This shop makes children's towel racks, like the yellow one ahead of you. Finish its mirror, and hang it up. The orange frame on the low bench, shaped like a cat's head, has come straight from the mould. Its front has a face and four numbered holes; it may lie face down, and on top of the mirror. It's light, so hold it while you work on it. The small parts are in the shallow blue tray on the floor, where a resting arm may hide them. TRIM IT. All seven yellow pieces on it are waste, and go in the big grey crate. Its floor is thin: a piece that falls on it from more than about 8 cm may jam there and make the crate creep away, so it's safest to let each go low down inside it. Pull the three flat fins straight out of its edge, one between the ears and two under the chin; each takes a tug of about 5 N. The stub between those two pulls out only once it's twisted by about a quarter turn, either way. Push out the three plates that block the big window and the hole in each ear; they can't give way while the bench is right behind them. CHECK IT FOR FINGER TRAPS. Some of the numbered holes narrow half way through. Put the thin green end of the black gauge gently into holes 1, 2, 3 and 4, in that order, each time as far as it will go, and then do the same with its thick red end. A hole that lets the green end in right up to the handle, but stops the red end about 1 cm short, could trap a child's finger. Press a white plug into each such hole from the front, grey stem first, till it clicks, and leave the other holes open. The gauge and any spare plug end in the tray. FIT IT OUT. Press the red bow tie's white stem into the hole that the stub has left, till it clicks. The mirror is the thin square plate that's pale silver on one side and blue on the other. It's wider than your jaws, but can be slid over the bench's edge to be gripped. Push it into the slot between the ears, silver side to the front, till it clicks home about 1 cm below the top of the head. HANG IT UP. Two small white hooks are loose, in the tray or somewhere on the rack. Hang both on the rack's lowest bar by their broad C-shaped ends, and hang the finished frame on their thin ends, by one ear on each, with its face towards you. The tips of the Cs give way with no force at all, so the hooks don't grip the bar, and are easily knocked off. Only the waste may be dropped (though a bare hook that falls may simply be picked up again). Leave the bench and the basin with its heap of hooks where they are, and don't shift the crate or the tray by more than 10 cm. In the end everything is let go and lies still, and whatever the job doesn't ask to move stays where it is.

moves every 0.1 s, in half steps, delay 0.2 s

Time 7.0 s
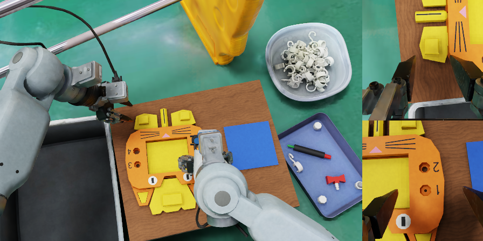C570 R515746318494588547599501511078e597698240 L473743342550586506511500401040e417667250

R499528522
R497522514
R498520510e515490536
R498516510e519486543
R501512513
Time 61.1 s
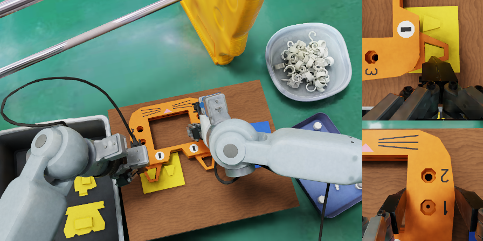C570 R516751341484587546596502529055e615670287 L485750306545589511522500403000e418680214

L509522504
L510520502
L506514501
L504510501
L500506500
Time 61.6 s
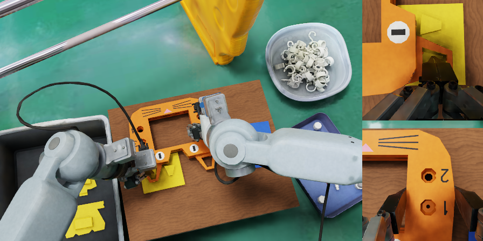C570 R516751341484587546596502529055e615670287 L487755306545589510522500403000e419681216

hold
L496494499
L492486500
L482466498
L474450496e464470494
L479452502502498500540e466470499
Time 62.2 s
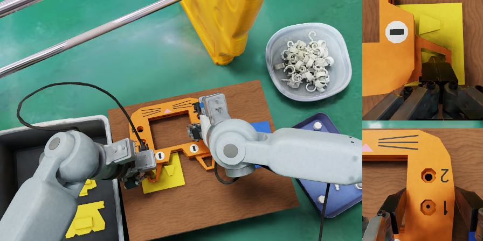C570 R516751341484587546596502529055e615670287 L486753305545589509522499402000e418680216

L489464504502500500540
R506500511 L506480501500502500540
R511500523498504500490 L507490504500500500540
R527500547500508500490 L507496504500500500540
R531498562502510500490 L505496503500500500540
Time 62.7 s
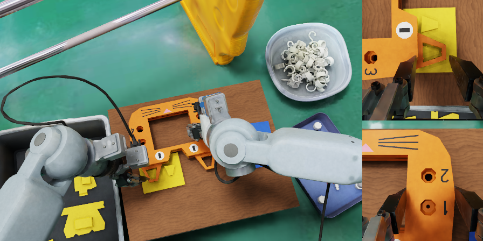C570 R516752342484588546596502528055e615669288 L483746306545589510522500403050e413676216

R529498554500508498490 L503498503500500500536e490490510
R521498544500508498490 L502498500500500500523e488488508
R516498538500506500490 L496500499500500502512
R515500534500506500490
R514500530
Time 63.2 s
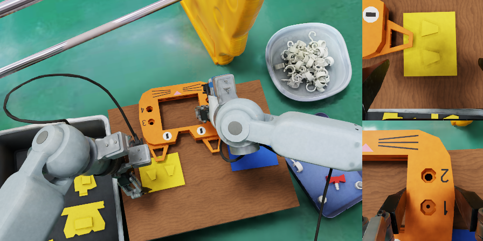C570 R522751354488587547598502522055e616668289 L484745306545589510522500402101e413675217

R511500523500504500490
R509500516
R507498516
R509500516500502500490
R509500516 Le491490504
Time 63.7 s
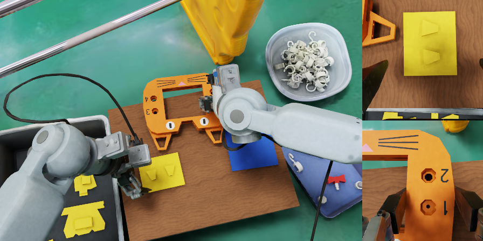C570 R525751359489587548598502519055e615667290 L484745306545589510522500402101e412675217

R509500514500504500490 Le490490506
R506498511
R503498507
hold
hold
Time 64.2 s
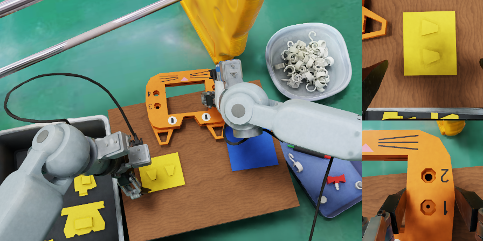C570 R526751361490587548598502517055e615666290 L484745306545589510522500402101e411674218

hold
L505510503
L509520504
L518536504
L522544503
L523542499
L517536498
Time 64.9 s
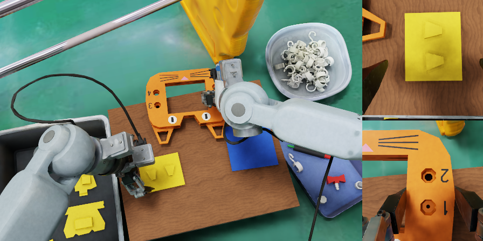C570 R526751362490587548598502517055e615666291 L487750308545589510522500403101e414676219

L512528501
L510524500
L508520500
L504514499
L504512499
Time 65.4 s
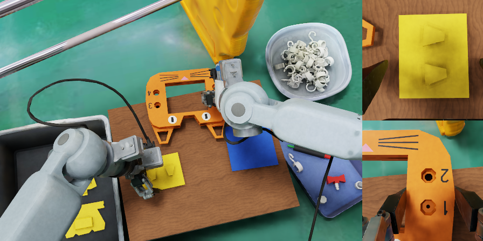C570 R526751362490587548598502517055e615666291 L490757308545589510522500403101e417679220

L506514499e518516494
L508516500e520516494
L509512498
L502508498
L502506500500500500472
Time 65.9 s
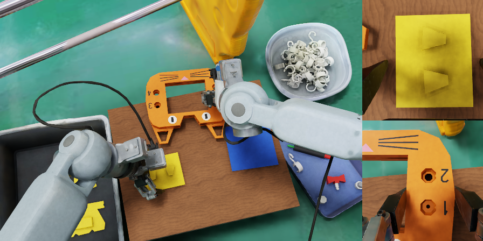C570 R526751362490587548598502517055e615666291 L492759308545589510522500403101e420681220

L500504500500500500472
L500502500500500500478
L500502498500500500487
L500502498500500500487
L500502498500500500487
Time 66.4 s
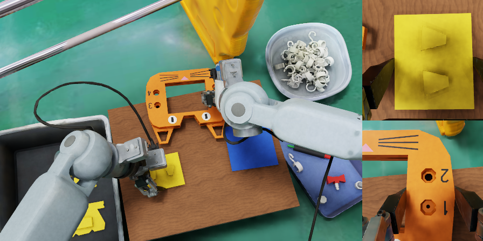C570 R526751362490587548598502517055e615666291 L492760308544589510523500403087e419681219

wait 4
L498488500
L498476500
L468462495
L440454495
L393468491
L375486483
L357498479
